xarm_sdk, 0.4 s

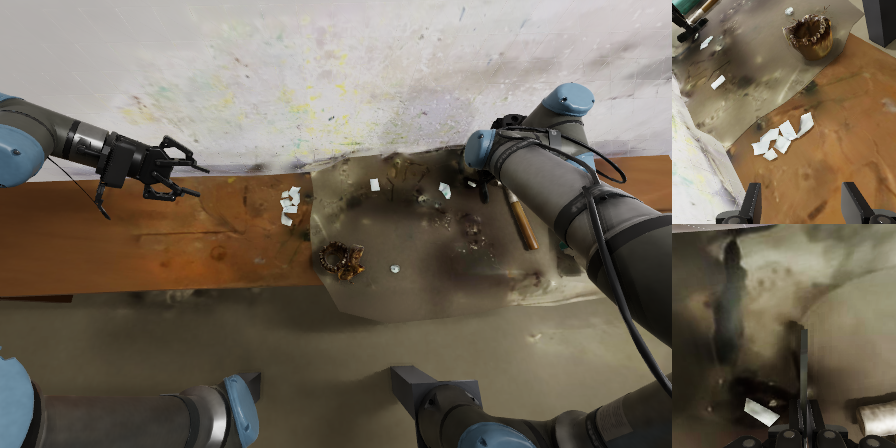R 611 -508 22, 0 0 -100, -2 -100 0, 7. L 546 259 181, -6 -73 -68, -78 46 -43, 55. Camera 240 -38 736, 33 -2 -95, -4 -100 1
right.set_servo_cartesian([610.7, -507.8, 22.3, 179.8, 0.2, -1.3])
right.set_gripper_position(65)
left.set_servo_cartesian([545.6, 258.6, 181.1, -148.0, -36.5, -141.3])
left.set_gripper_position(538)

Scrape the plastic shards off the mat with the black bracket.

right.set_servo_cartesian([611.1, -507.9, 22.4, 179.8, 0.2, -1.3])
right.set_gripper_position(0)
left.set_servo_cartesian([545.6, 258.6, 181.1, -147.9, -36.4, -141.3])
left.set_gripper_position(547)
